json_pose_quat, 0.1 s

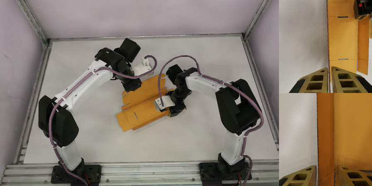R 260 -90 37, -21 35 -91, 90 42 -4, 24. L 317 51 185, 16 -31 -94, -90 -43 -1, 1. Camera -141 21 943, 49 2 -87, -1 -100 -3
{"right": {"position": [0.260, -0.090, 0.037], "rotation": [0.186, -0.528, -0.823, -0.094], "gripper": 0.024}, "left": {"position": [0.317, 0.051, 0.185], "rotation": [0.090, 0.831, -0.527, 0.153], "gripper": 0.001}}

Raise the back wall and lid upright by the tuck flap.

{"right": {"position": [0.261, -0.083, 0.042], "rotation": [0.182, -0.528, -0.822, -0.113], "gripper": 0.022}, "left": {"position": [0.318, 0.050, 0.181], "rotation": [0.091, 0.831, -0.528, 0.146], "gripper": 0.000}}
